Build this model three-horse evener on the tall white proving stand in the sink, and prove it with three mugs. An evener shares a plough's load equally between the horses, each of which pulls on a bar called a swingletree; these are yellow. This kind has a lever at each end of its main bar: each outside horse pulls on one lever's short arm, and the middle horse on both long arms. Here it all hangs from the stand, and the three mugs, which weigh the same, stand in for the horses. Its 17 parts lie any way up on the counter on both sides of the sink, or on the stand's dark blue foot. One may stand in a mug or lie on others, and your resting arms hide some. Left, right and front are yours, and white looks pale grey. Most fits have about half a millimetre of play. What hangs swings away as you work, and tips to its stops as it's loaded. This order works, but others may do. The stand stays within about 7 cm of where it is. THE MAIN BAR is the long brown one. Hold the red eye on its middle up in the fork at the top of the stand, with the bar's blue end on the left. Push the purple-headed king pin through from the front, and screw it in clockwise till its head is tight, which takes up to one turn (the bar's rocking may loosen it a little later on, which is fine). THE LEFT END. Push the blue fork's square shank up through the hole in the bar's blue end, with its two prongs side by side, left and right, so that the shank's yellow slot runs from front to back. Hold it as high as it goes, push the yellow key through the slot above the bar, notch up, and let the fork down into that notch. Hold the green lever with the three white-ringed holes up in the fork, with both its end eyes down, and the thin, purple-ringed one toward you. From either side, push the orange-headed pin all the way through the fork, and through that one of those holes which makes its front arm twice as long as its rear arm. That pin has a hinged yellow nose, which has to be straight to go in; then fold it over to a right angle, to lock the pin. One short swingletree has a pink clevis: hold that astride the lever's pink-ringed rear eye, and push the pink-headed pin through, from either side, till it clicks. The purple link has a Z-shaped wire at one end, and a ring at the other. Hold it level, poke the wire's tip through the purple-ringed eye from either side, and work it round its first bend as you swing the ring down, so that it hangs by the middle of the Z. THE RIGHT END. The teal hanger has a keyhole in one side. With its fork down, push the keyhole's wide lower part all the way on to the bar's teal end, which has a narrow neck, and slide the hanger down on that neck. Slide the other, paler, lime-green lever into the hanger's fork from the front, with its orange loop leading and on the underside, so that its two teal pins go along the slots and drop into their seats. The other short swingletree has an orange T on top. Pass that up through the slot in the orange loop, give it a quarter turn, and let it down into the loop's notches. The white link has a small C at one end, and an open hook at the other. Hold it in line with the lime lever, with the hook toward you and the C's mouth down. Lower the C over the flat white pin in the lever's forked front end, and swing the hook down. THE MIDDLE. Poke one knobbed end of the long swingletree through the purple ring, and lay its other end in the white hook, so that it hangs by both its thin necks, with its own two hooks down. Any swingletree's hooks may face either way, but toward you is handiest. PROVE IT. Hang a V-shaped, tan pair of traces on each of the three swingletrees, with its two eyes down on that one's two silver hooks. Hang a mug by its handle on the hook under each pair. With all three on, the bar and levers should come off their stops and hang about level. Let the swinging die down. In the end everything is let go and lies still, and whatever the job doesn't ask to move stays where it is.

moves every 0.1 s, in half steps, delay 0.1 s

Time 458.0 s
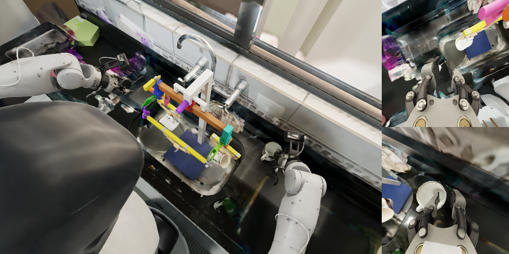C564 R596714330505571571598510484027e550674215 L434687386560576525543495410019e337614324

R498502504500500500485
R500502503500500500485
R500502500500500500490
hold
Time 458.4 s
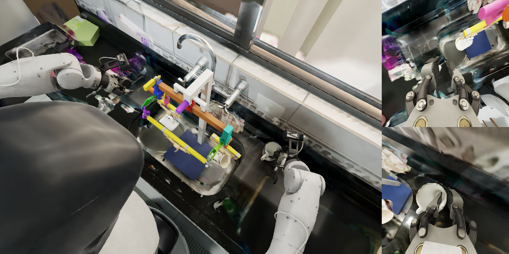C564 R596715330505570571598510484014e550674216 L434687386560576525543495410019e337614324

hold
hold
hold
R500500500500500500487
R502500499500502500487
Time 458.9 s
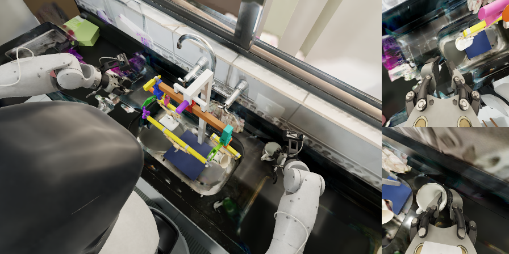C564 R595715331505570571598510484011e550674216 L434687386560576525543495410019e337614324

R502500499500502500492
R502500499500500500492
R502500499500500500492
hold
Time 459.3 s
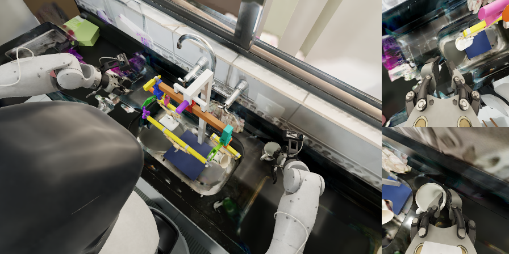C564 R595715331505570571598510484008e550674216 L434687386560576525543495410019e337614324

hold
R502480499
R502460499
R502444503
R502438506
